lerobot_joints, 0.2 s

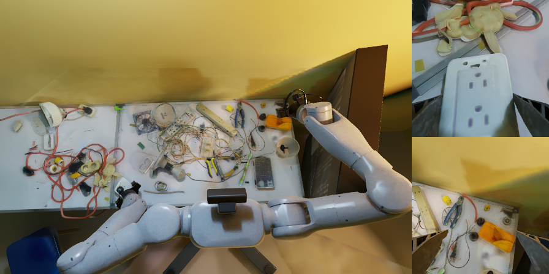R joints -102 30 92 -114 123 34 -9, 459 -300 325, 55 15 -82, 25 -97 -1, 82. L joints 0 26 63 -125 -101 -20 44, 155 467 36, 38 44 -82, 77 -64 1, 81. Camera 7 51 1341, 31 0 -95, -3 -100 -2
{"right_j1.pos": -101.7, "right_j2.pos": 30.4, "right_j3.pos": 91.9, "right_j4.pos": -113.7, "right_j5.pos": 122.8, "right_j6.pos": 33.8, "right_j7.pos": -9.1, "right_grip.pos": 99, "left_j1.pos": 0.4, "left_j2.pos": 25.9, "left_j3.pos": 63.0, "left_j4.pos": -124.6, "left_j5.pos": -100.7, "left_j6.pos": -19.8, "left_j7.pos": 44.5, "left_grip.pos": 98}

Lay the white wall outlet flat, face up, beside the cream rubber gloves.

{"right_j1.pos": -101.7, "right_j2.pos": 30.4, "right_j3.pos": 91.9, "right_j4.pos": -113.7, "right_j5.pos": 122.8, "right_j6.pos": 33.8, "right_j7.pos": -9.1, "right_grip.pos": 99, "left_j1.pos": -1.6, "left_j2.pos": 24.0, "left_j3.pos": 66.0, "left_j4.pos": -122.9, "left_j5.pos": -101.3, "left_j6.pos": -21.3, "left_j7.pos": 44.1, "left_grip.pos": 49}
